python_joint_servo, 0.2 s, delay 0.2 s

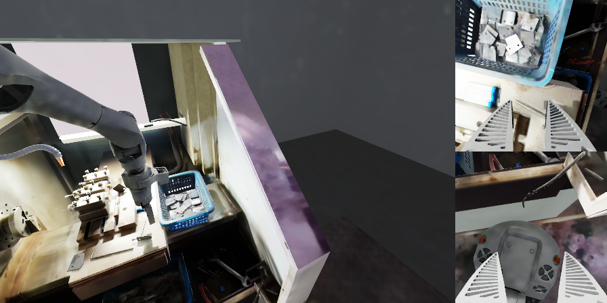R joints -87 5 -23 -119 -11 -73 -7, 200 -63 -207, 20 6 -98, 26 -97 0, 119. L joints -69 32 155 -88 -86 41 -21, 560 337 69, 10 9 -99, -81 -57 -13, 64. Base. Camera 53 26 647, 87 0 -50, -1 -100 -1
right.servo_j([-1.522, 0.088, -0.396, -2.080, -0.187, -1.282, -0.116])
right.gripper.move(0.119)
left.servo_j([-1.206, 0.567, 2.711, -1.527, -1.504, 0.721, -0.364])
left.gripper.move(0.064)
base.move(0.000, 0.000, 0.000)

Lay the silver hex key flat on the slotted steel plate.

left.servo_j([-1.226, 0.586, 2.724, -1.566, -1.397, 0.719, -0.420])
left.gripper.move(0.065)
